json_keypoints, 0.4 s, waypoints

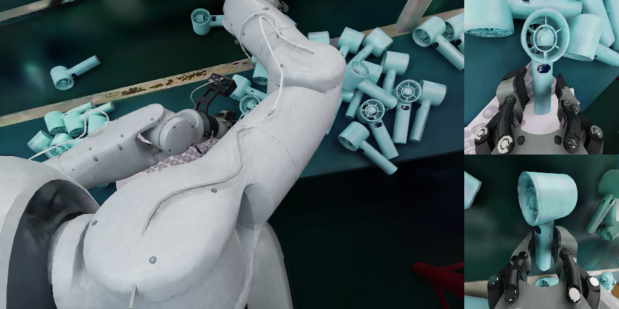R 588 -411 34, 54 -29 -79, 43 -71 55, 27. L 278 -260 37, 20 -51 -84, -61 -73 30, 40. Camera 12 -343 800, 24 14 -96, -15 -97 -18
{"right": {"points": [523.9, -376.3, 129.2, 578.3, -394.2, 21.1, 598.5, -427.5, 46.9]}, "left": {"points": [254.2, -199.0, 137.1, 260.0, -282.2, 45.7, 296.7, -237.9, 27.6]}}

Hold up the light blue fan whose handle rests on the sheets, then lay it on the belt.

{"right": {"points": [523.6, -376.2, 125.1, 581.4, -400.0, 21.6, 594.6, -421.4, 38.2]}, "left": {"points": [253.6, -200.5, 132.0, 259.3, -283.7, 40.6, 296.2, -239.3, 22.4]}}
